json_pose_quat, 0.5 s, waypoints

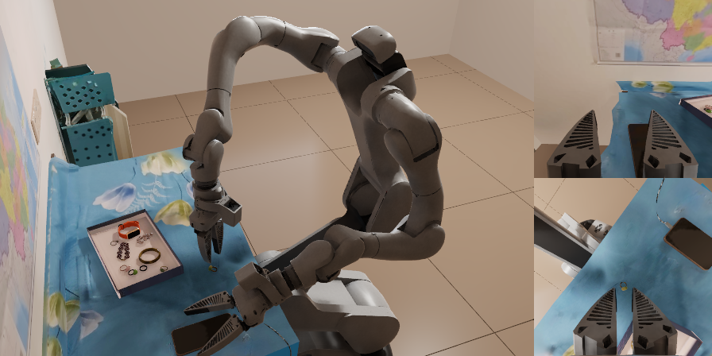R 315 61 66, 0 0 -100, 77 64 0, 36. L 423 336 95, 93 0 -38, 0 -100 0, 119. Base. Camera 525 1131 1060, -27 -78 -56, -95 33 0
{"right": {"position": [0.315, 0.061, 0.066], "rotation": [0.001, 0.425, 0.905, -0.001], "gripper": 0.036}, "left": {"position": [0.423, 0.336, 0.095], "rotation": [0.002, -0.830, -0.002, -0.558], "gripper": 0.119}, "base": [0.000, 0.000, 0.000]}

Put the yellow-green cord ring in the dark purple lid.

{"right": {"position": [0.317, 0.059, 0.014], "rotation": [0.002, 0.427, 0.904, -0.001], "gripper": 0.038}, "left": {"position": [0.423, 0.336, 0.096], "rotation": [0.002, -0.830, -0.002, -0.557]}}
